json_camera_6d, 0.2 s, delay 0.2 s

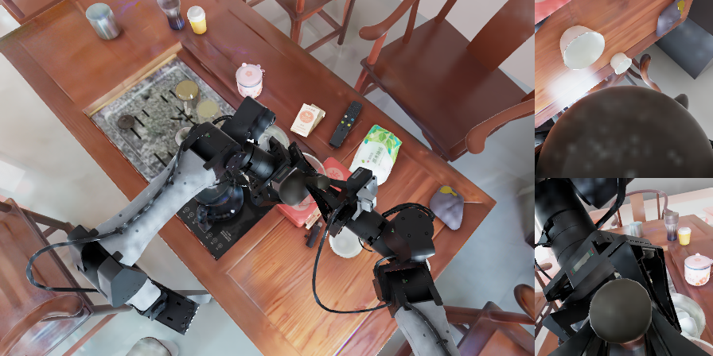R 95 13 604, -73 -60 32, 68 -62 39, 25. L 62 15 670, 75 40 53, 64 -66 -39, 90. Camera 896, 0 -34 -94
{"right": {"position": [0.095, 0.013, 0.604], "rotation": [0.037, -0.501, -0.864, 0.683, -0.619, 0.388], "gripper": 0.025}, "left": {"position": [0.062, 0.015, 0.670], "rotation": [-0.195, -0.633, 0.750, 0.635, -0.664, -0.395], "gripper": 0.090}}

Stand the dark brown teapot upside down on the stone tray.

{"right": {"position": [0.096, 0.013, 0.606], "rotation": [0.041, -0.503, -0.863, 0.686, -0.614, 0.390], "gripper": 0.045}, "left": {"position": [0.062, 0.015, 0.670], "rotation": [-0.198, -0.626, 0.754, 0.638, -0.666, -0.386], "gripper": 0.078}}
